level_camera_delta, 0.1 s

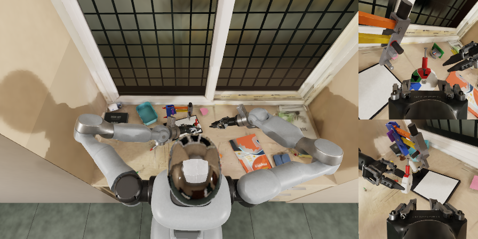R 183 1113 608, -75 64 19, 51 35 79, 28. L 87 1126 603, 69 57 45, 71 -44 -54, 60. Camera 1309, -2 86 50, 100 2 0

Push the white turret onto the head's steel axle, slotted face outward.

R500500500500500500501 L512501503494485492459
